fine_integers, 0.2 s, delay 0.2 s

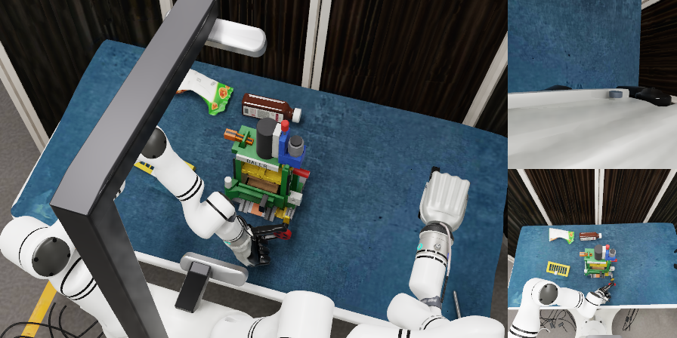R 426 -387 281, 45 30 -84, 88 1 48, 51, tips -14 68 142, -26 134 141, -27 81 80, -45 84 77, -63 89 72. L 338 -97 73, 69 -69 -19, 2 28 -96, 41, tips 12 72 142, 25 130 140, 30 85 81, 49 88 78, 67 93 74. Camera -295 -242 1502, 47 16 -87, 31 -95 0
42644,-38684,28131,19552,21281,8257,5128,-1446,6838,14222,-2648,13431,14140,-2725,8062,8034,-4521,8413,7691,-6319,8859,7181,33786,-9682,7281,-5762,19595,-14800,4107,1184,7235,14152,2481,13014,14049,3044,8528,8106,4880,8837,7848,6653,9321,7398

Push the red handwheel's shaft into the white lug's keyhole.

42646,-38695,28132,19547,21298,8258,5725,-1447,6879,14211,-2647,13377,14133,-2722,8063,8027,-4520,8413,7688,-6316,8859,7174,34866,-10097,7268,-6009,19489,-14761,1991,1187,7197,14163,2481,13003,14046,3044,8528,8106,4878,8837,7840,6653,9321,7398
